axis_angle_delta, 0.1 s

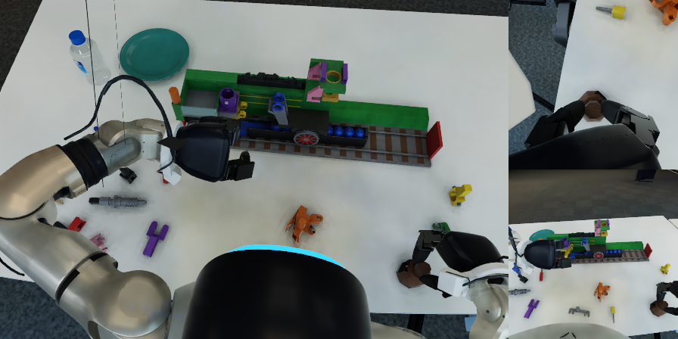R 160 -261 60, -10 32 -94, 95 30 0, 19, tips -15 67 131, -15 94 129, -51 38 63. L 295 87 155, 63 -32 -71, -46 -89 0, 34, tips 5 59 127, 6 100 134, 43 37 57. Camera -4 10 699, 44 6 -90, 14 -99 0

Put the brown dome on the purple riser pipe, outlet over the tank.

right position: 0.1 0.4 1.1; rotation: 0.61 0.53 0.59 0.7; gripper: 0.0
left position: 0.0 0.0 0.0; gripper: 4.1; thumb: 0.0 0.1 0.0; index: 0.0 0.0 0.0
